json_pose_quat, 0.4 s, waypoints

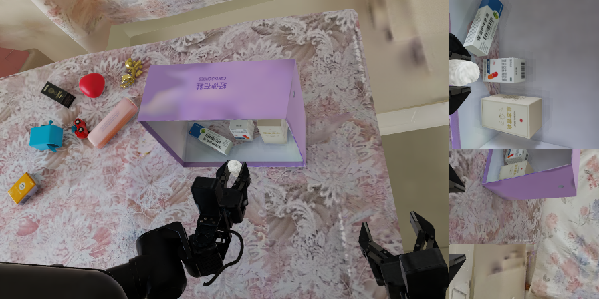R 252 -270 170, 85 23 -47, 26 -96 0, 69. L 372 29 59, 89 -8 -45, -9 -100 0, 29. Camera 155 -198 890, 29 28 -91, 8 -96 -27
{"right": {"position": [0.252, -0.270, 0.170], "rotation": [0.068, -0.851, -0.115, -0.509], "gripper": 0.069}, "left": {"position": [0.372, 0.029, 0.059], "rotation": [0.022, 0.852, -0.039, 0.522], "gripper": 0.029}}

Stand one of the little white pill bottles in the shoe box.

{"right": {"gripper": 0.070}, "left": {"position": [0.376, 0.023, 0.059], "rotation": [0.024, 0.852, -0.042, 0.522], "gripper": 0.000}}
